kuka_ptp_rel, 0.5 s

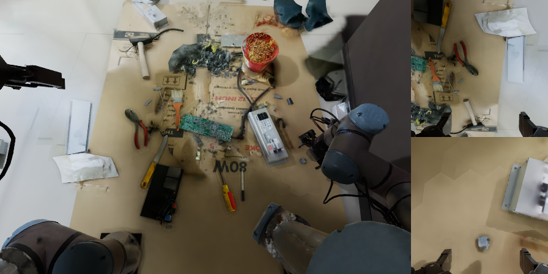R joints 56 -99 144 -135 -89 26, 334 -369 46, 1 0 -100, 86 50 1, 88. L joints 73 -125 111 -101 -81 -14, 375 371 420, 46 2 -89, 0 100 2, 88. Camera 100 14 779, 39 1 -92, 1 -100 0

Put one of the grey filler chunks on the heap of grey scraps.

R: PTP_REL {A1 -0.13, A2 -0.25, A3 0.16, A4 -0.22, A5 0.22, A6 -0.26}
